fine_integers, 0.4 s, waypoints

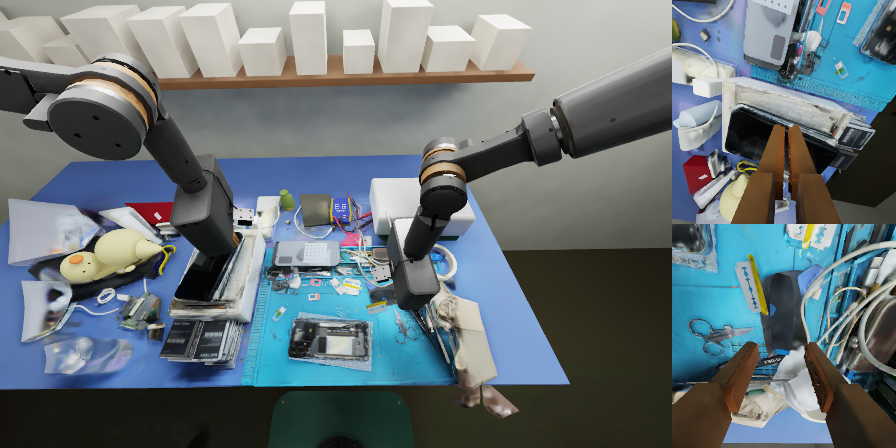R 424 -124 62, 1 0 -100, 100 4 1, 31. L 474 207 168, 0 0 -100, -97 -26 -1, 2. Base. Camera 231 -2 538, 60 2 -80, 0 -100 -2
42448,-12371,6175,21714,22621,136,3115,47407,20657,16805,-24880,19077,-16,197,0,0,0

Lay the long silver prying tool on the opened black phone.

38746,-14415,5598,25928,17772,190,3068,47407,20652,16808,-24882,19094,-18,180,-6,-1,-3
